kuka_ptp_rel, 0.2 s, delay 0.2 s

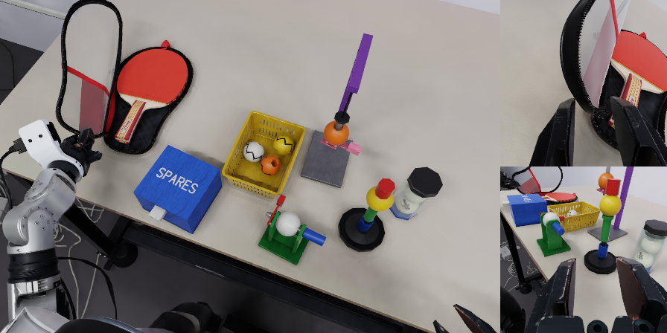R joints 4 -78 20 31 81 -31 79, 249 -261 144, 54 84 -11, 84 -53 8, 32. L joints -3 31 40 -5 -53 45 21, 298 395 72, 80 46 -39, 59 -73 35, 27. Camera 74 -59 687, 43 21 -88, 44 -90 0

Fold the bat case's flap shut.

L: PTP_REL {A1 1.06, A2 2.45, A3 -4.55, A4 -1.51, A5 3.52, A6 0.15, A7 -0.90}
L: GRIP(26.9)
